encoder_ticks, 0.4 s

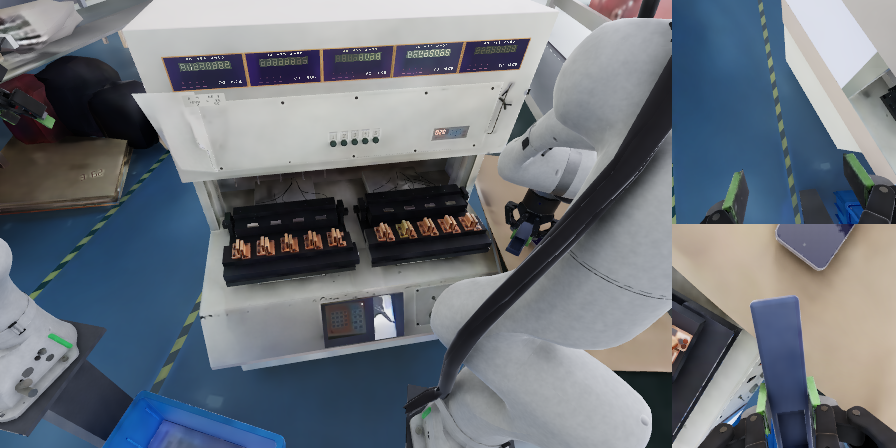R joints -38 9 18 -135 -5 144 14, 477 -649 116, 0 0 -100, -49 -87 0, 35. L joints 7 -63 6 -160 1 126 11, 347 539 405, 48 0 -87, 1 -100 0, 88. Camera -229 -271 772, 71 13 -70, 18 -98 0
1612,2148,2254,506,1991,3684,2210,35,2122,1329,2121,230,2057,3476,2171,88

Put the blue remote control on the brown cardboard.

1556,2167,2232,520,1991,3689,1977,0,2122,1329,2121,230,2057,3476,2171,88
